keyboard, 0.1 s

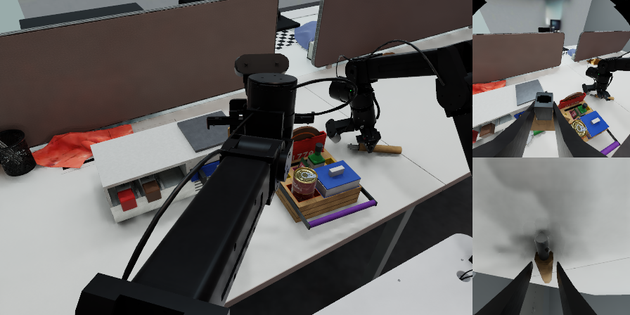R 384 610 767, 34 94 -4, 12 0 99, 37. L 37 331 526, -4 27 96, 100 0 4, 26. Camera 631, 0 65 76, 100 0 0

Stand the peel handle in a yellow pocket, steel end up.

L> x26
